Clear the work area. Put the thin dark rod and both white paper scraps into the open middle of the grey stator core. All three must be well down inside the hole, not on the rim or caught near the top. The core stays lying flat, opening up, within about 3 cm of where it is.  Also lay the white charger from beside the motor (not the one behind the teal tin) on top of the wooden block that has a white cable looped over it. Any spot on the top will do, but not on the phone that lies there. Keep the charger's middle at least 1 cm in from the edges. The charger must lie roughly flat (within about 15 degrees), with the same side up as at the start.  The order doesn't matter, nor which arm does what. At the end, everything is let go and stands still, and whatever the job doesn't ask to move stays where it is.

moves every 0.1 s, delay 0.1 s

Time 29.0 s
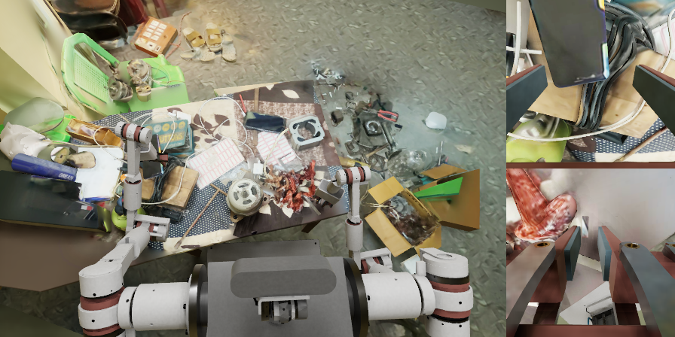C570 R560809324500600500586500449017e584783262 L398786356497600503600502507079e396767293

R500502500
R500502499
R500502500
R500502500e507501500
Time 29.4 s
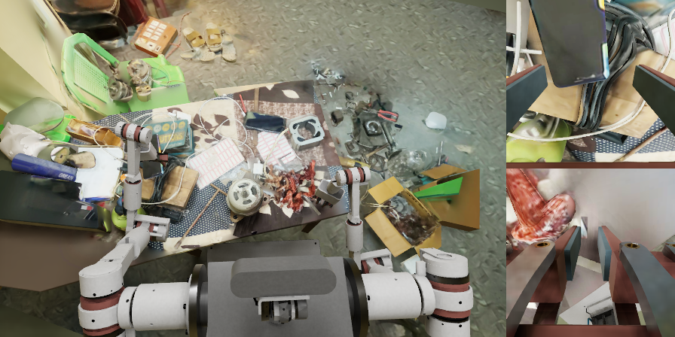C570 R560809324500600500586500449017e584784261 L398786356497600503600502507079e396767293

Re507501500
R500500500
R500500500
R500499500
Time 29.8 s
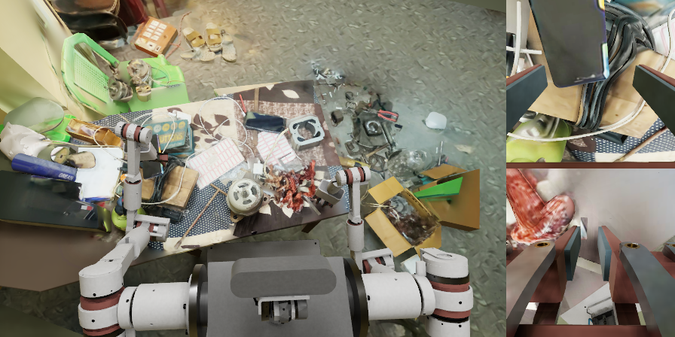C570 R561810324500600500586500449017e586784262 L398786356497600503600502507079e396767293

R500498500
hold
R500500500
R500501500
R501500499500500500493
R502500499500500500493
R503500499500500500495
R503500499
R502500501
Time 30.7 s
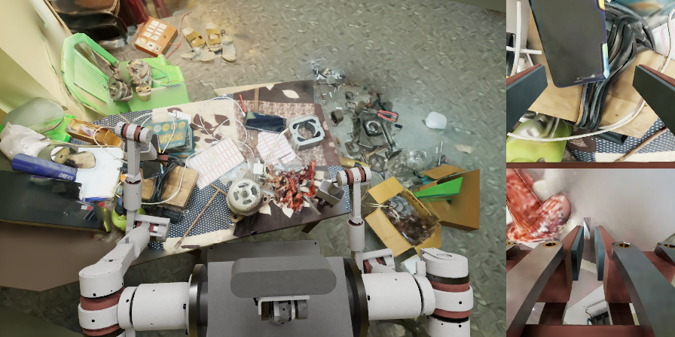C570 R561810324500600500586500449011e586784262 L398786356497600503600502507079e396767293

R501500502
R501500503
R501500502
R501500502
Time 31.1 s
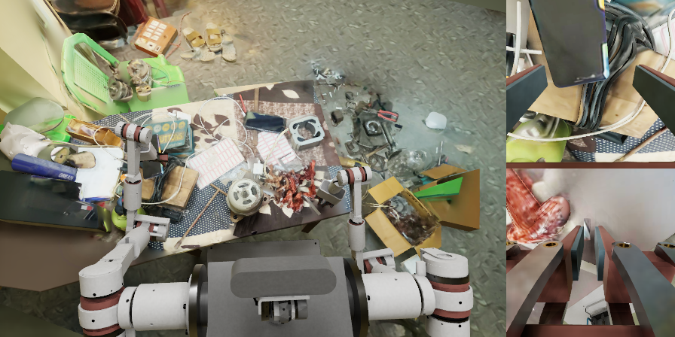C570 R562810324500600500586500449011e586784262 L398786356497600503600502507079e396767293

R501500502
R501500502
R502500502
R501500503
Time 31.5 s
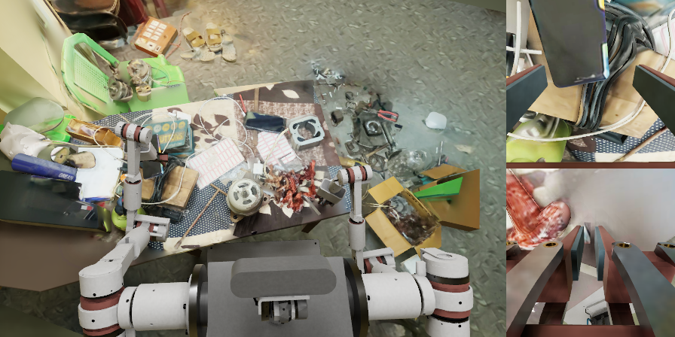C570 R562810325500600500586500449011e587784263 L398786356497600503600502507079e396767293

R501500503
R501500502e506500503
R501500502e506500503
R502500502
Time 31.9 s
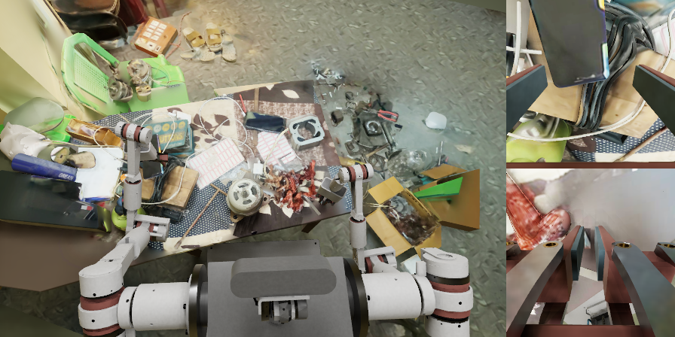C570 R563810326500600500586500449011e588784264 L398786356497600503600502507079e396767293

R501500502
hold
hold
hold
hold
hold
R500501500
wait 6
R500500500500500500506
R500500500500500500506
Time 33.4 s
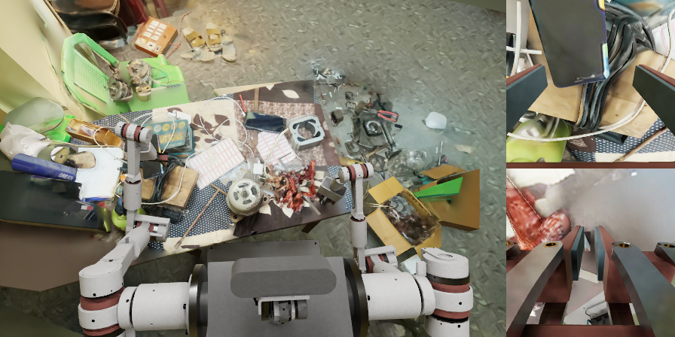C570 R563810327500600500586500449011e588784264 L398786356497600503600502507079e396767293

R500500500500500500505
hold
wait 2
R500500500500500500495
R500501500500500500495
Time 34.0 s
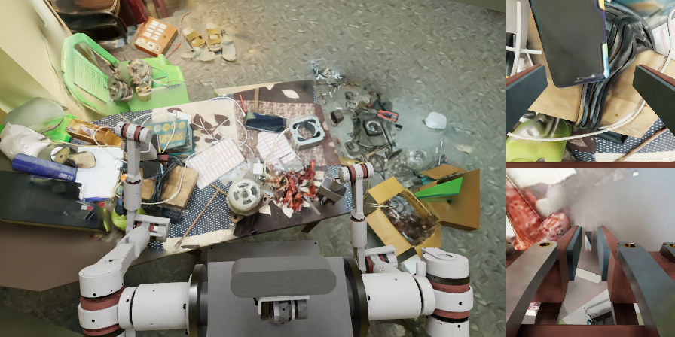C570 R563810327500600500586500449015e588784264 L398786356497600503600502507079e396767293

R500501500500500500492
R500500500500500500494
hold
R500501500
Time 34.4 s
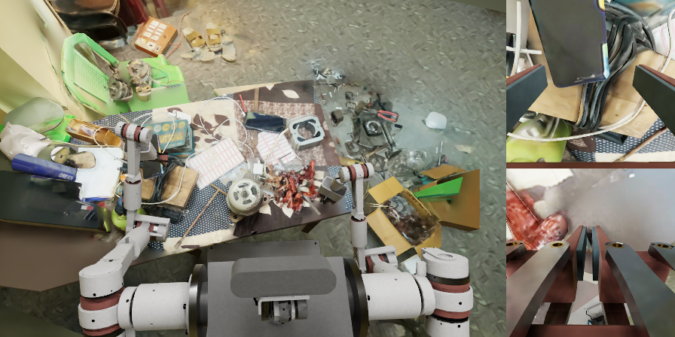C570 R564810327500600500586500448005e589784264 L398786356497600503600502507079e396767293

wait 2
R500499500507499495500
R500498500514499491500
R500498498515499491500
R500499497515500490500
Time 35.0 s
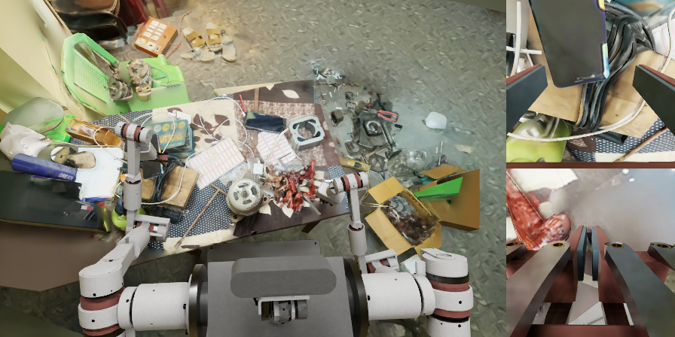C570 R563809327508599514586500449005e590785259 L398786356497600503600502507079e396767293

R499491497507502495500
R498483497499503501500
R499478509497508504500
R497476517495512506500
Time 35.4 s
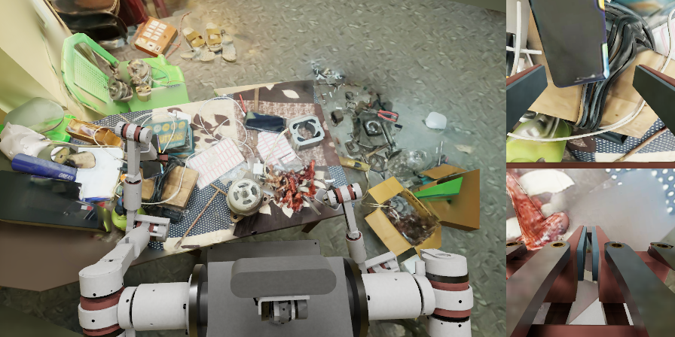C570 R563803327513597519583500444005e588784260 L398786356497600503600502507079e396767293

R496477525494514507500
R494479531495515507500
R494480532495515507500
R495480531494514507500e491480545
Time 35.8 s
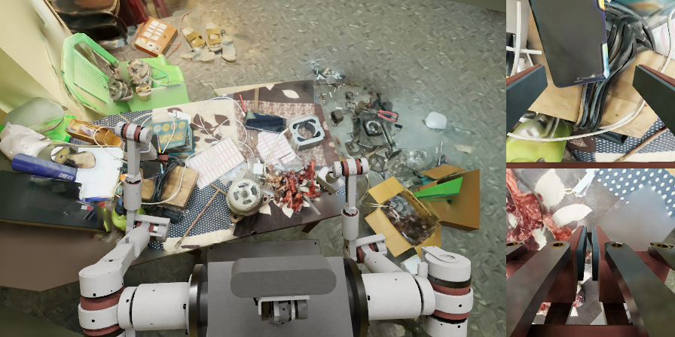C570 R561796337507599509570501428005e579779275 L398786356497600503600502507079e396767293

R496483526495512506500e497482538
R498486522496510505500
R499492511498505503500
R499497503
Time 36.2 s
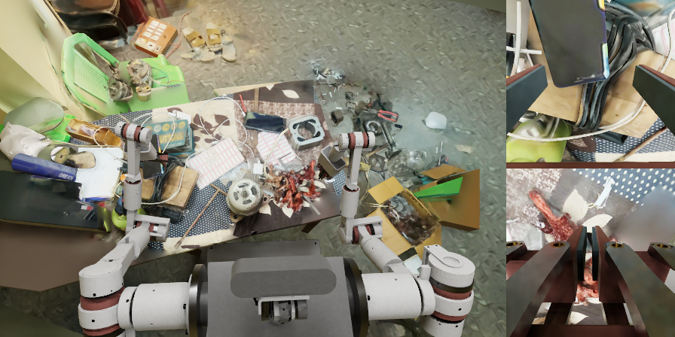C570 R560789346500600501557500418005e576772289 L398786356497600503600502507079e396767293

hold
hold
R499500504e500498503
R499500516e499494510
R499500531e499489519
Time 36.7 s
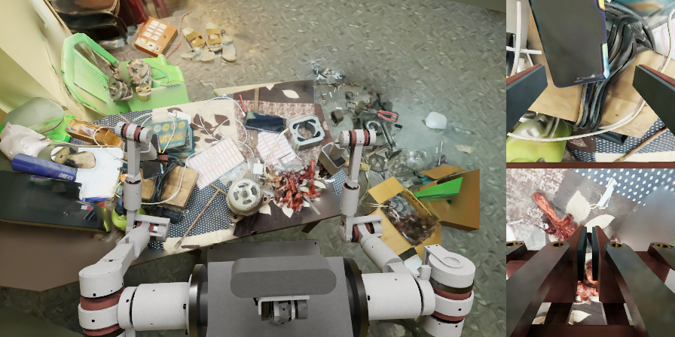C570 R559789348500600500556500417005e575771291 L398786356497600503600502507079e396767293

R497499542500501499500e498483527
R496498550e498478532
R495497554e498473535
R494496554e498470535
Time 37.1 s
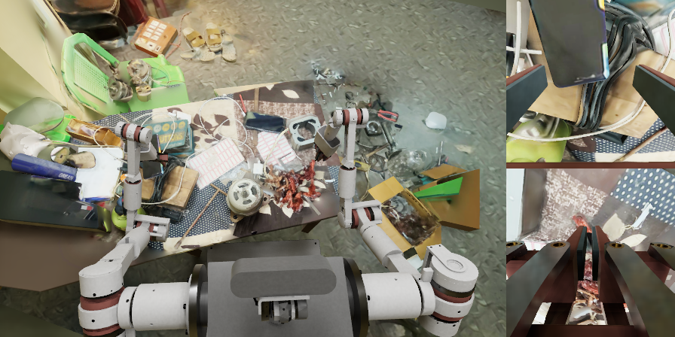C570 R557789367501600500556500417005e574763302 L398786356497600503600502507079e396767293

R493494551e498468534
R493493548e498467532
R493493541e498468527
R493493533e498472522
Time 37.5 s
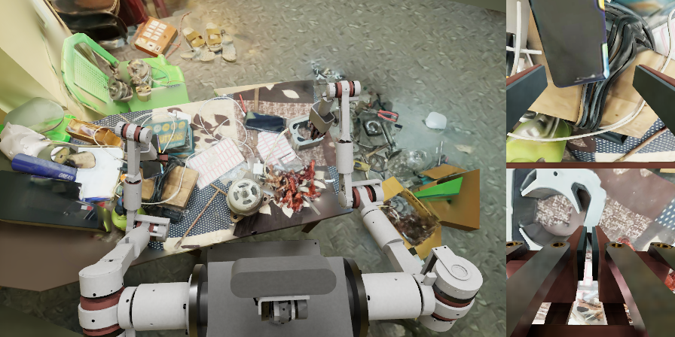C570 R553787391501600500556500417005e573750316 L398786356497600503600502507079e396767293

R494494523500499501500e499478516
R496496513e499487509
R498498505e499494504
hold
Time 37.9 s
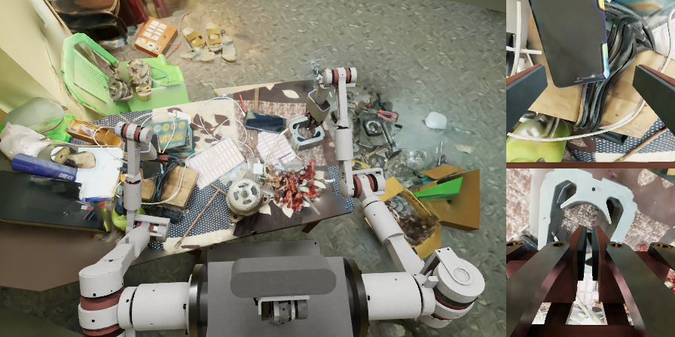C570 R551786397500600500556500417005e572743321 L398786356497600503600502507079e396767293

hold
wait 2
R500523500e501508494
R499565498e502524482
R499572493e503526480
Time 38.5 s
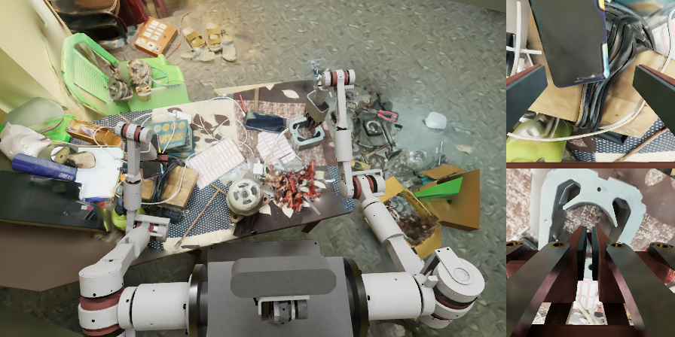C570 R550793398500600502557502418005e572745320 L398786356497600503600502507079e396767293

R500538493e501513490
R501507498
hold
hold
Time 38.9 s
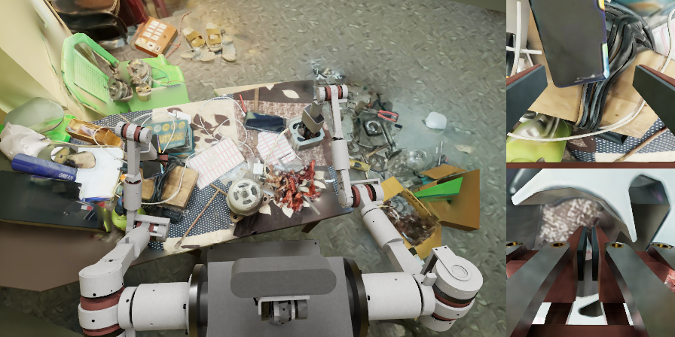C570 R550808396500600500557500418005e573751315 L398786356497600503600502507079e396767293

hold
R500500500500500500512
R500500500500500500512
R500498500500500500508
R500496500
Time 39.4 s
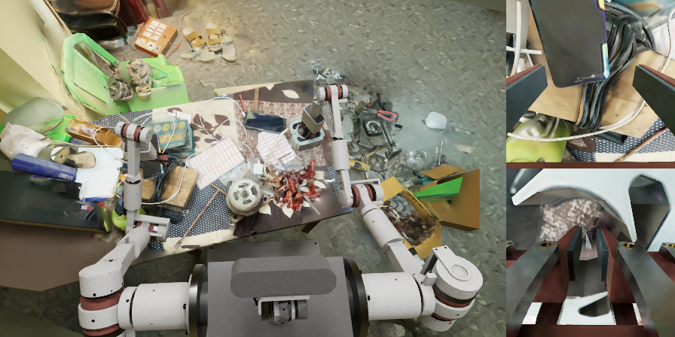C570 R550808396500600500557500418015e573750316 L398786356497600503600502507079e396767293

R500488500500505500500
R500480500500509500500
R500472501500511500500e502491509
R499467501500514500500e502488510
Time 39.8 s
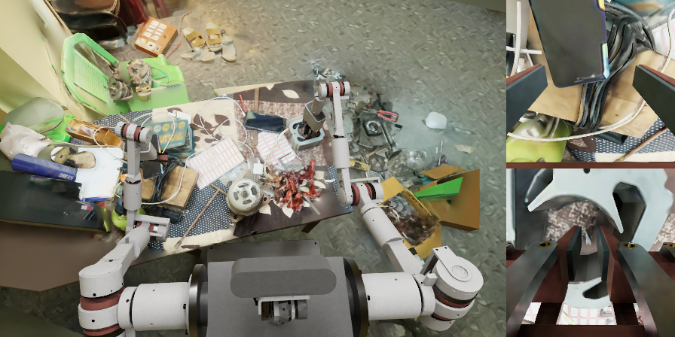C570 R550801396500600499548500412015e572749317 L398786356497600503600502507079e396767293

R502468498500515500500
R503471494500514500500
R505479488500512500500
R506486484501510500500
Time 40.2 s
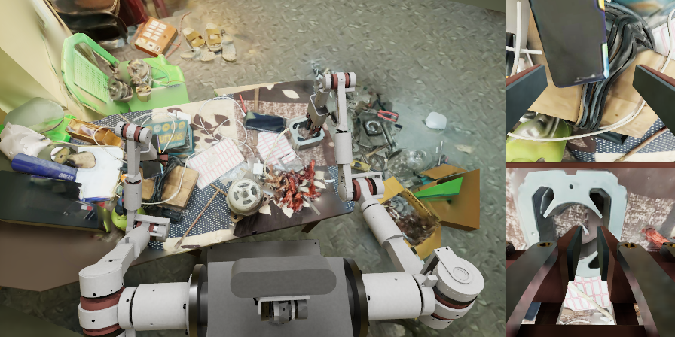C570 R552788394500600499528499404015e572746319 L398786356497600503600502507079e396767293

R503494491501505500500
Re504501501
Re505499502
hold
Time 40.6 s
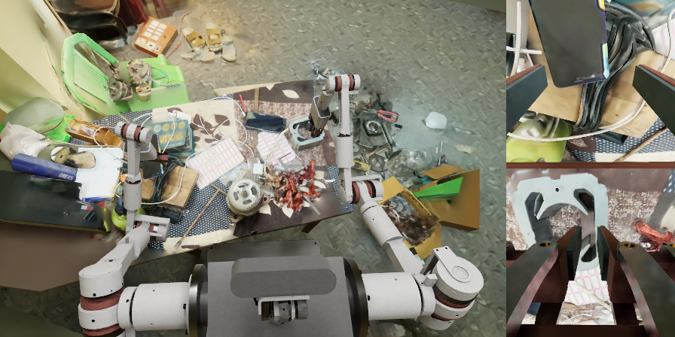C570 R553785391499600500522500402015e572748318 L398786356497600503600502507079e396767293

hold
hold
R502501498e501502499
R505505490500502500500e503509493
R510510479499503500500e505519485
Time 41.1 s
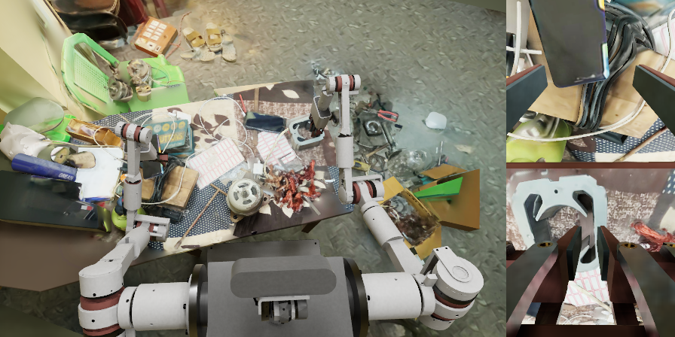C570 R553786390500600500521500402015e573749316 L398786356497600503600502507079e396767293

R515514470500504501500e506526477
R517516461500505501500e507532469
R518517454499505500500e509533465
R519516450500505500500e509533462
